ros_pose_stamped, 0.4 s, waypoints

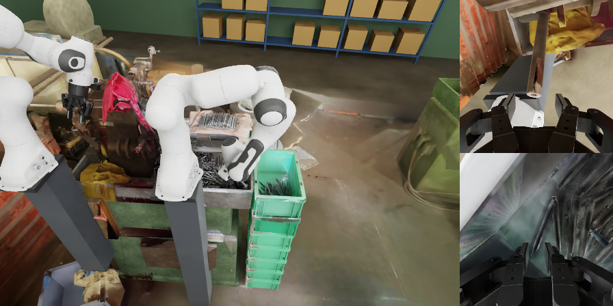R 174 -556 54, -2 -18 -98, 70 70 -14, 21. L 166 173 480, -31 27 -91, -20 -96 -21, 50. Camera -751 -565 1117, 75 5 -65, 7 -100 1
right_pose: {position: {x: 0.1744, y: -0.5563, z: 0.0540}, orientation: {x: 0.377, y: 0.922, z: -0.088, w: 0.027}}
right_gripper: {position: 0.0214}
left_pose: {position: {x: 0.1662, y: 0.1726, z: 0.4798}, orientation: {x: -0.974, y: 0.084, z: 0.169, w: 0.124}}
left_gripper: {position: 0.0505}

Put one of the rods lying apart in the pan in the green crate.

right_pose: {position: {x: 0.1747, y: -0.5579, z: 0.0220}, orientation: {x: 0.383, y: 0.919, z: -0.081, w: 0.032}}
right_gripper: {position: 0.0215}
left_pose: {position: {x: 0.1662, y: 0.1726, z: 0.4798}, orientation: {x: -0.974, y: 0.083, z: 0.169, w: 0.124}}
